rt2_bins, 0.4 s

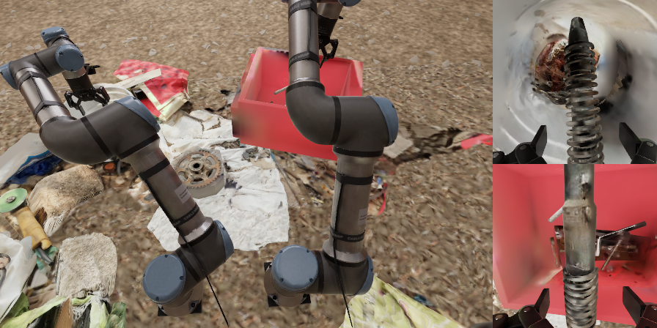R 674 -327 362, -17 23 -96, -31 -93 -17, 88. L 674 523 191, -20 -3 -98, 11 -99 0, 87. Camera -169 -43 982, 56 -3 -83, -8 -100 -2

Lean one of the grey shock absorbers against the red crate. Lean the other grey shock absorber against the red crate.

0 125 133 110 128 128 128 0 124 126 109 128 129 131 0
